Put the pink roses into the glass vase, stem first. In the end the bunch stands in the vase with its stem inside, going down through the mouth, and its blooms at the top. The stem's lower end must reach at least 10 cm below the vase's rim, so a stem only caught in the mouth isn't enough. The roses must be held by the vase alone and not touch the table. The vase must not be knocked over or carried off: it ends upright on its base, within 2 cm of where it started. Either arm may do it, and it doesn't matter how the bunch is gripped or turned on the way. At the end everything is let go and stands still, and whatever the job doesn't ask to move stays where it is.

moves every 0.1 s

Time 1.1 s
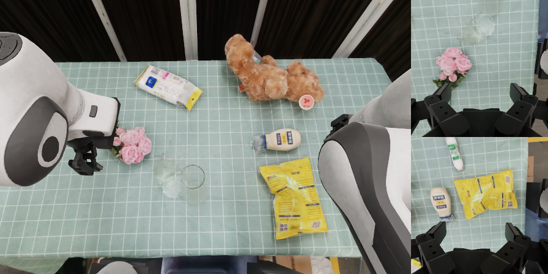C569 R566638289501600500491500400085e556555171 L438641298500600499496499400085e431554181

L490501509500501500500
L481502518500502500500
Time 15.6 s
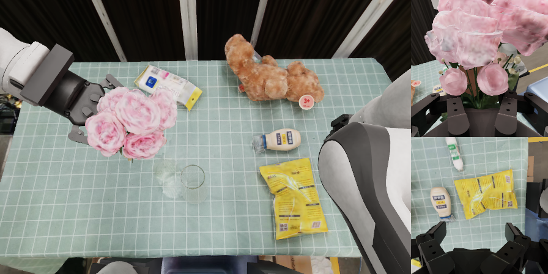C569 R566638289501600500491500400085e556555171 L468609296585539464458507409044e429547208

L533478481492505483490
L524487486494504488490
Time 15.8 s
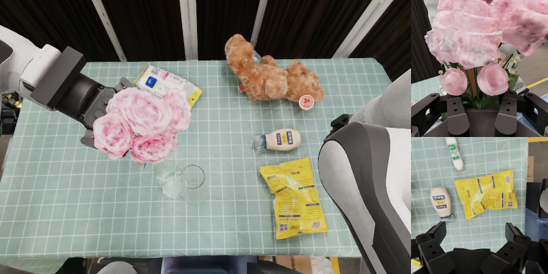C569 R566638289501600500491500400085e556555171 L475606292587527459456507410044e429547209

L510494494497501494490
L503496497
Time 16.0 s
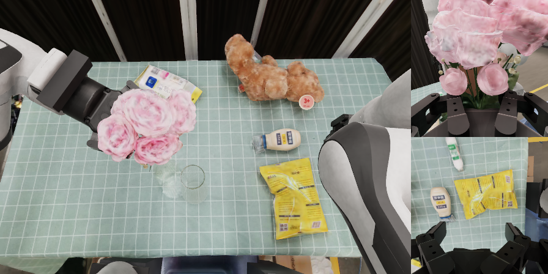C569 R566638289501600500491500400085e556555171 L477605291588523458456507410044e429547209

L498497500
L499497498
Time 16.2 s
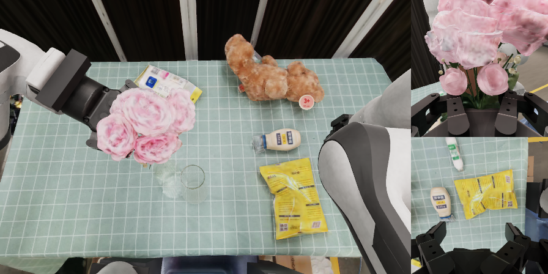C569 R566638289501600500491500400085e556555171 L477605291588523459456507410044e429547209

L499497498
L499497498
L499498499
L499498499
L499498499
L499498499
L499498499
L500498499
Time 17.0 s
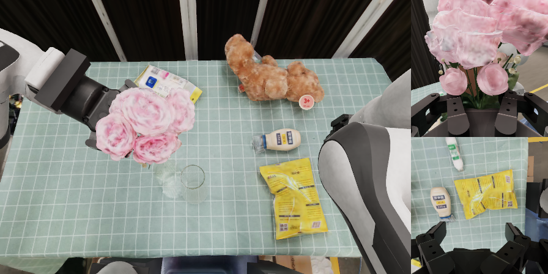C569 R566638289501600500491500400085e556555171 L477605291588523459456507410044e429547209

hold
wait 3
L507498495498502496490
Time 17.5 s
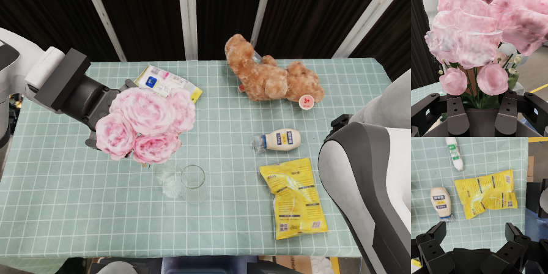C569 R566638289501600500491500400085e556555171 L477604291588522458455507411044e429547209

L514498492496503492490
L524504490494503489490
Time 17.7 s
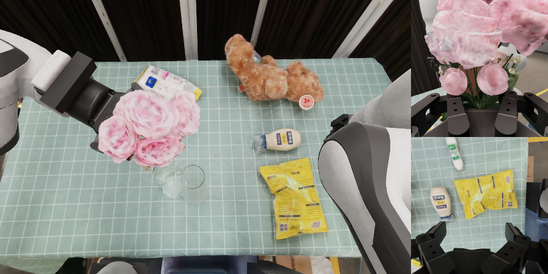C569 R566638289501600500491500400085e556555171 L481604289588515455454506412044e429547211

L528510489494502489490
L527516488497501493490
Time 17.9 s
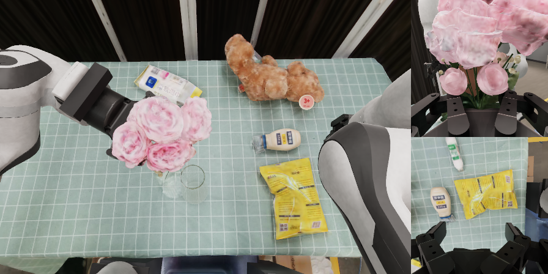C569 R566638289501600500491500400085e556555171 L486606286588507453452506412044e429547213

L522520490
L512524496
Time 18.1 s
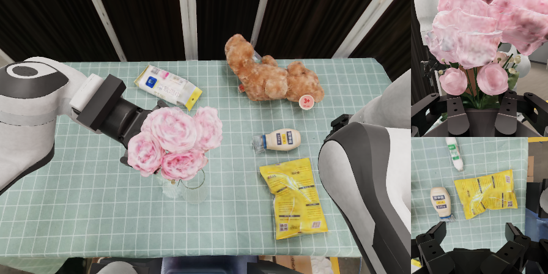C569 R566638289501600500491500400085e556555171 L490611284588507453453506412044e429547214

L506526498
L501531501
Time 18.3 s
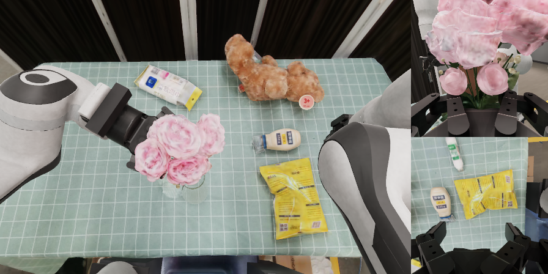C569 R566638289501600500491500400085e556555171 L491616284588506453453506412044e430547216

L500534501
L501535500
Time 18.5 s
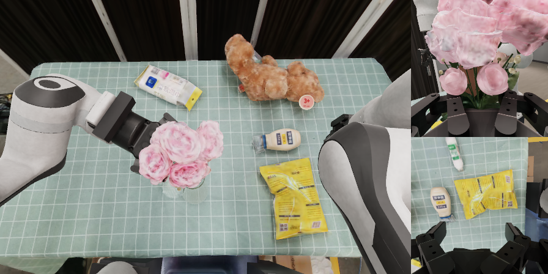C569 R566638289501600500491500400085e556555171 L491623284588506453453506412044e430547221

L501535500
L501536500
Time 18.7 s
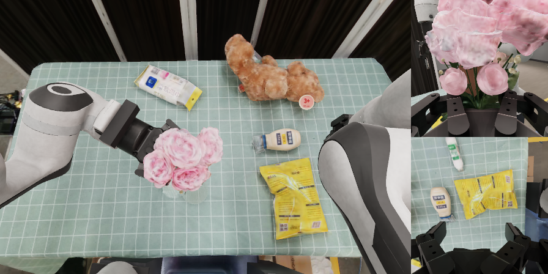C569 R566638289501600500491500400085e556555171 L491631284588506453453506412044e431547227

L500534500
L500521500
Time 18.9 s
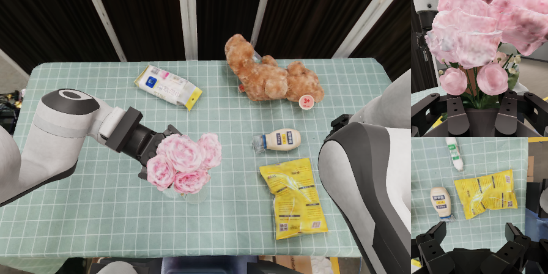C569 R566638289501600500491500400085e556555171 L491637284588506453453506412044e432548232

L501517500
L500516500
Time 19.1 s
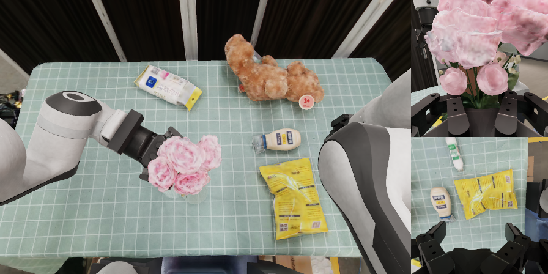C569 R566638289501600500491500400085e556555171 L491640284588507454453507412044e432549234

L500521500
L501516500
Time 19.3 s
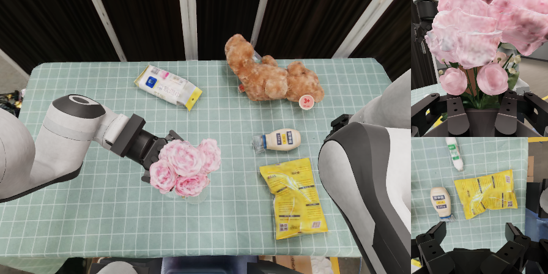C569 R566638289501600500491500400085e556555171 L491644284588506454453506412044e433549237

L501511501
L501508500
